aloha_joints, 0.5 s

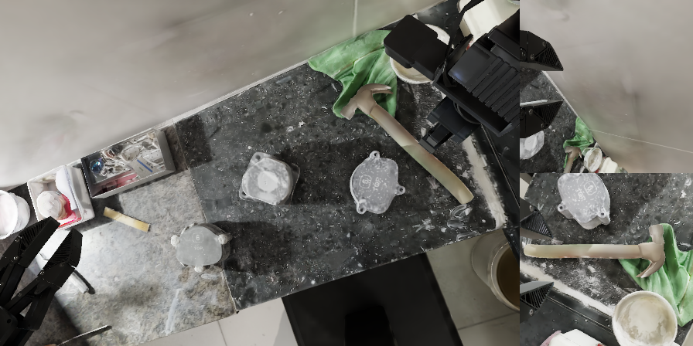R joints -90 -62 104 -105 -132 68 -45, 330 -277 188, -7 -1 -100, 45 -89 -2, 50. L joints 15 21 43 -151 4 64 -78, 358 291 390, 66 -59 -47, -67 -75 0, 36. Camera 284 -101 858, 12 20 -97, -32 -92 -23
[0.254, 0.363, 0.747, -2.640, 0.068, 1.114, -1.362, 0.35, -1.570, -1.085, 1.810, -1.828, -2.312, 1.184, -0.781, 0.49]

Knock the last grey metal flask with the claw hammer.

done
